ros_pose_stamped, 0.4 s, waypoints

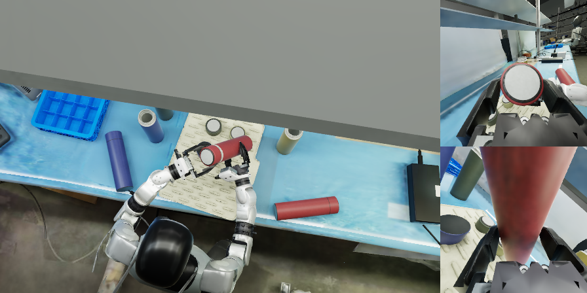R 411 -59 135, 84 53 10, 33 -67 67, 62. L 336 -4 234, 67 -74 6, -72 -67 -20, 61. Camera 53 -124 1328, 28 9 -96, 30 -95 0
right_pose: {position: {x: 0.4112, y: -0.0595, z: 0.1354}, orientation: {x: 0.535, y: 0.402, z: 0.740, w: 0.066}}
right_gripper: {position: 0.0622}
left_pose: {position: {x: 0.3362, y: -0.0039, z: 0.2340}, orientation: {x: 0.598, y: -0.338, z: 0.691, w: 0.225}}
left_gripper: {position: 0.0613}

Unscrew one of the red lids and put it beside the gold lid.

right_pose: {position: {x: 0.4106, y: -0.0625, z: 0.1313}, orientation: {x: 0.539, y: 0.367, z: 0.753, w: 0.092}}
right_gripper: {position: 0.0219}
left_pose: {position: {x: 0.3231, y: 0.0113, z: 0.2494}, orientation: {x: 0.641, y: -0.239, z: 0.695, w: 0.220}}
left_gripper: {position: 0.0202}
